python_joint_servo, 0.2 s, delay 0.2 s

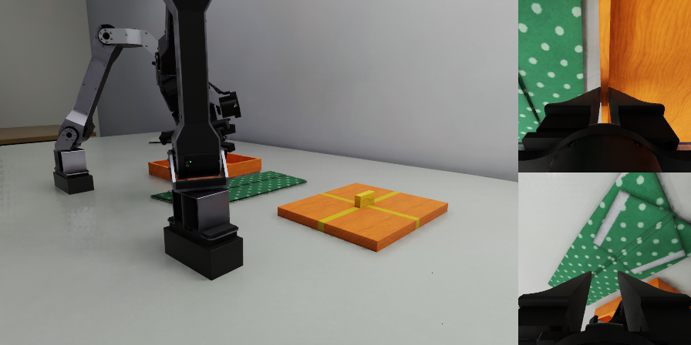R joints 63 89 51 -39 22 27, 193 -57 97, 44 1 -90, -50 83 -24, 33. L joints -37 115 71 -34 -9 -36, 333 70 32, 25 -1 -97, 2 100 -1, 8. Camera -298 -708 260, 70 68 -23, 70 -72 0
right.servo_j([1.104, 1.560, 0.898, -0.686, 0.387, 0.475])
right.gripper.move(0.033)
left.servo_j([-0.641, 2.004, 1.245, -0.599, -0.157, -0.621])
left.gripper.move(0.008)

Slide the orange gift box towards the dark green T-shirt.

right.servo_j([1.183, 1.055, 0.413, -0.498, 0.098, 0.093])
right.gripper.move(0.032)
left.servo_j([-0.653, 2.015, 1.247, -0.595, -0.166, -0.631])
left.gripper.move(0.032)
